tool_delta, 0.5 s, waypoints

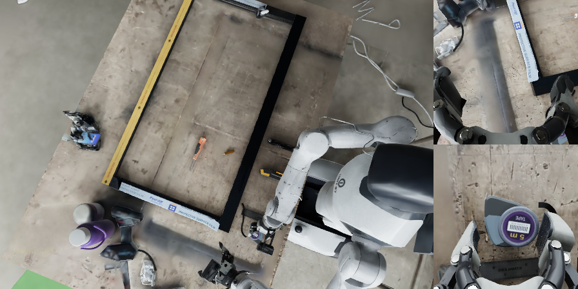R 198 1418 -174, -28 81 -51, -93 -11 35, 81. L -23 1192 -228, -69 57 45, 56 2 83, 120. Camera 1451, 0 98 18, 100 0 0

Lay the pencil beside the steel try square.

R494528450497495509501 L500500500
